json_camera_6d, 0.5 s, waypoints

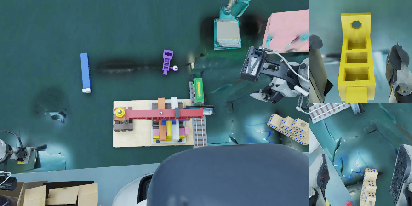R 265 -49 686, -38 4 93, 37 -91 19, 62. L -504 195 1008, 0 26 96, -100 -6 2, 56. Camera 1050, 0 -26 -97
{"right": {"position": [0.265, -0.049, 0.686], "rotation": [-0.850, -0.412, -0.328, 0.370, -0.910, 0.186], "gripper": 0.062}, "left": {"position": [-0.504, 0.195, 1.008], "rotation": [-0.062, 0.963, -0.263, -0.998, -0.060, 0.015], "gripper": 0.056}}

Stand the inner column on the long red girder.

{"right": {"position": [0.265, -0.049, 0.686], "rotation": [-0.850, -0.412, -0.328, 0.369, -0.910, 0.187], "gripper": 0.063}, "left": {"position": [-0.504, 0.196, 1.013], "rotation": [-0.063, 0.963, -0.263, -0.998, -0.061, 0.014], "gripper": 0.015}}
